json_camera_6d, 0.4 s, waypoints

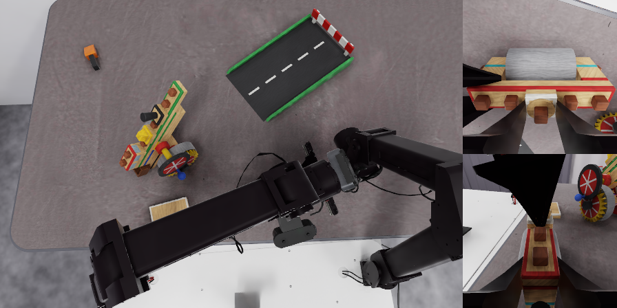R 134 82 690, -92 35 16, -29 -91 29, 31. L 77 87 654, -5 10 99, -96 28 -8, 31. Camera 765, 0 -30 -95
{"right": {"position": [0.134, 0.082, 0.690], "rotation": [-0.250, -0.221, -0.943, -0.292, -0.911, 0.291], "gripper": 0.031}, "left": {"position": [0.077, 0.087, 0.654], "rotation": [0.289, 0.954, -0.086, -0.956, 0.282, -0.076], "gripper": 0.031}}

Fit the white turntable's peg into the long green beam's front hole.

{"right": {"position": [0.133, 0.080, 0.690], "rotation": [-0.245, -0.210, -0.947, -0.292, -0.915, 0.278], "gripper": 0.000}, "left": {"position": [0.076, 0.086, 0.654], "rotation": [0.289, 0.954, -0.080, -0.956, 0.283, -0.076], "gripper": 0.043}}
